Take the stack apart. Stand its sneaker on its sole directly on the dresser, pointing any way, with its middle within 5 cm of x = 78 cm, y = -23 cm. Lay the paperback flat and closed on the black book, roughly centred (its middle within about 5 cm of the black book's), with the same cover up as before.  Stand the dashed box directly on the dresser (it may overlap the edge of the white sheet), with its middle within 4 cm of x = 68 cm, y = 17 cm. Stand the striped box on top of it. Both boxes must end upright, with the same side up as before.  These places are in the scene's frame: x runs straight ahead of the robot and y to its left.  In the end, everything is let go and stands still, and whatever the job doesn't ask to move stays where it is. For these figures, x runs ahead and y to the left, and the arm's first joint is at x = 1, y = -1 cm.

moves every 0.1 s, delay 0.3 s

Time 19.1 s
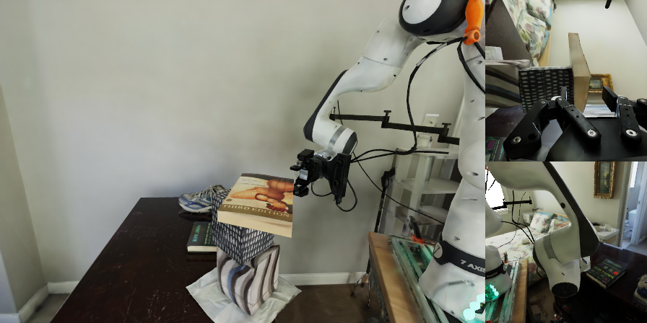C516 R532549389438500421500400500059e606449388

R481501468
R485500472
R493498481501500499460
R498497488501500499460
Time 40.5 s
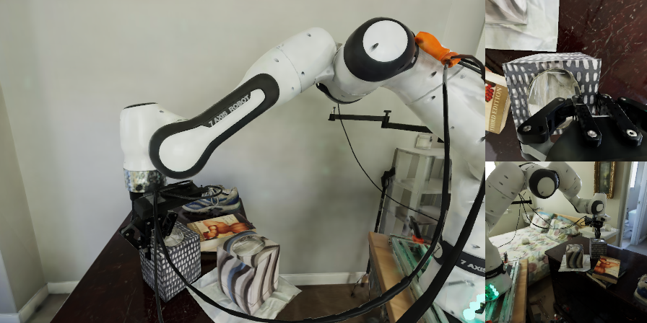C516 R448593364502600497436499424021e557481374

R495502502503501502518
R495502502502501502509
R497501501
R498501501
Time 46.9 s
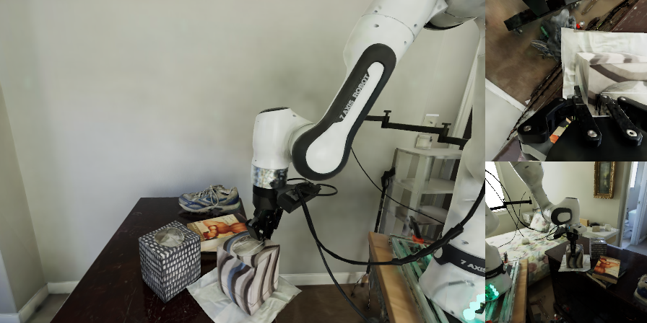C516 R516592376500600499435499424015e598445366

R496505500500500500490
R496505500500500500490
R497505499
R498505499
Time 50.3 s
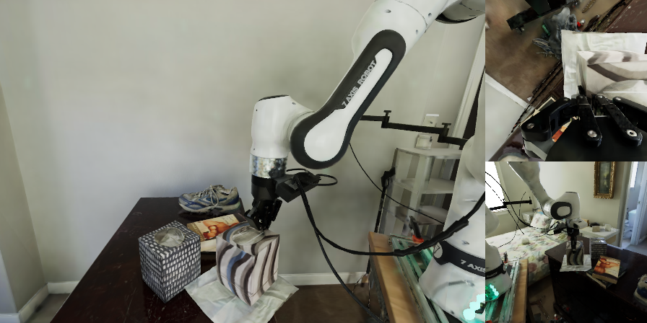C516 R515586377500600500435500424010e602443363

hold
hold
hold
hold
hold
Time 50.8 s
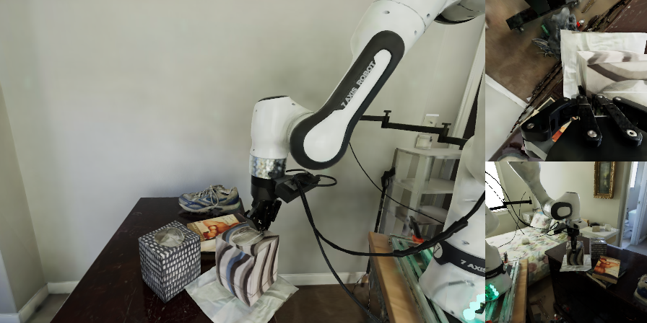C516 R514586376500600500435500424010e601443363

hold
R501485501
R501469501
R502442501
R504419500
R493410500
R483410499
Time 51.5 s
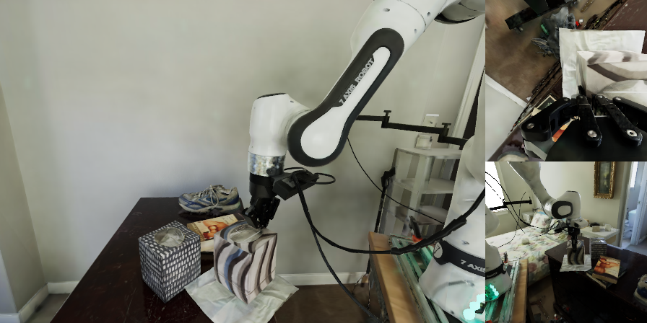C516 R513584377500600500434499425010e603443362

R460431500
R440453501498497499490
R422478505497498498490
R410496509498498497490
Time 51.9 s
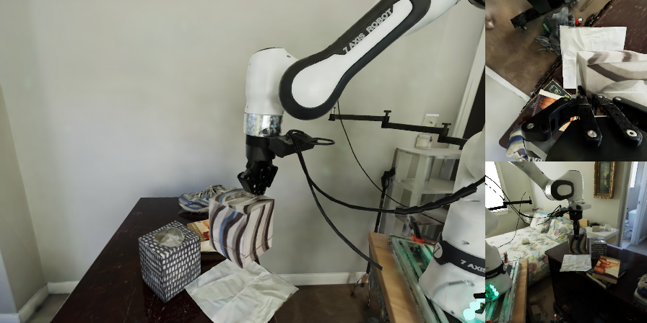C516 R508560379499600502433500425010e611440355

R406510511498499496490
R405517511498500496490
R421521508498500496490
R437522507499501497490
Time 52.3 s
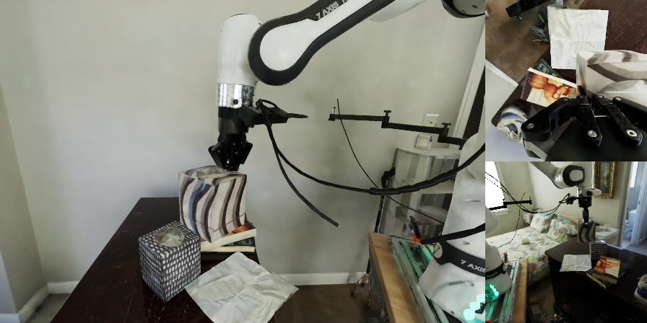C516 R492549380497600502435499424010e605441359

R461521504
R479517502501501497490
R491513500502500498490
R497510499503500498490
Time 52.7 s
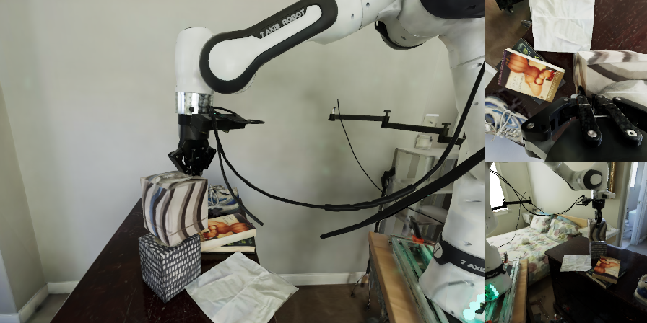C516 R467555383498600498436497423010e584453372

R499505499503500498490
R499502499503500499490
R499502499503501499490
R499502499503501499490
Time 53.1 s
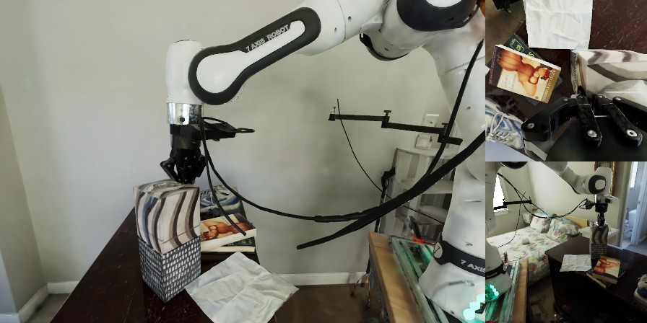C516 R464560384499600497436497423010e579457375

R499502499503500499490
hold
hold
hold
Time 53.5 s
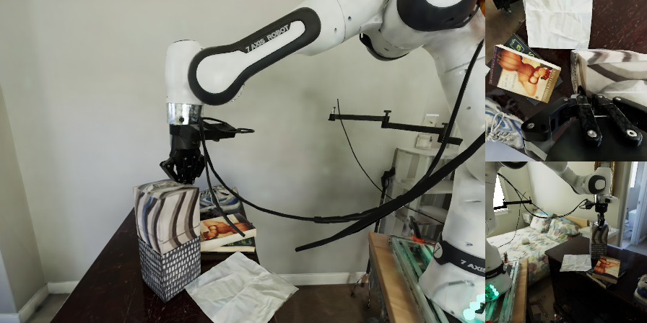C516 R464560383499600498436498423010e578457375

hold
hold
hold
hold
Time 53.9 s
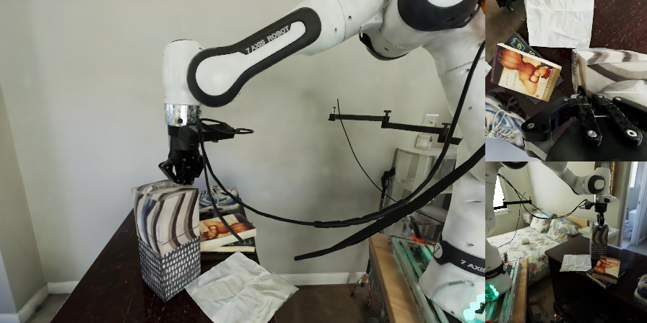C516 R463560383499600500436500423010e578457374

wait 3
R502501500500500499538
R502501500500500499538
R501501500500500500536
R499499501500500501527
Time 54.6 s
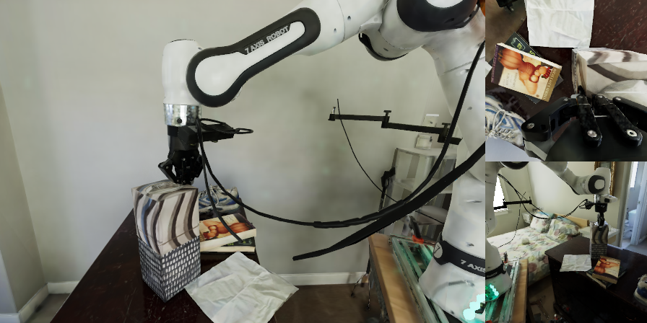C516 R463560383500600500436500423010e578458374

R498496501500500501518
R498496500500500501509
R499496500
R500498500
